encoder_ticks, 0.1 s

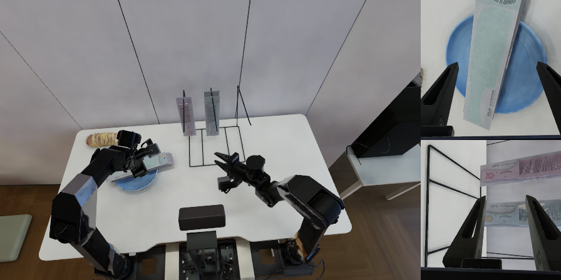R joints 33 104 -30 -61 13 -80, 327 -63 151, 66 73 -19, 29 0 96, 40. L joints -18 103 -81 43 2 50, 346 237 124, 43 -8 -90, -83 -42 -36, 82. Camera -91 -18 903, 56 -3 -83, -7 -100 -2
2419,3229,1711,1354,2198,1143,40,1842,3214,1128,2538,2072,2617,82

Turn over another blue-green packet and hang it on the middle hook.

2474,3257,1721,1268,2234,991,40,1909,3363,899,2781,2050,2730,82
